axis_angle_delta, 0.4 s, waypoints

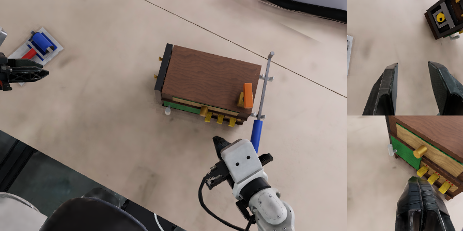R 265 -51 113, 42 76 -49, 87 -49 0, 0. L 219 309 104, 58 -60 -55, -20 -76 62, 32. Camera 146 -27 832, 17 10 -98, 50 -87 0

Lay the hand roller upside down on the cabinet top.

right position: 0.0 0.0 0.0
left position: -3.0 8.0 -3.7; rotation: 0.95 -0.31 0.00 32.0; gripper: 3.2
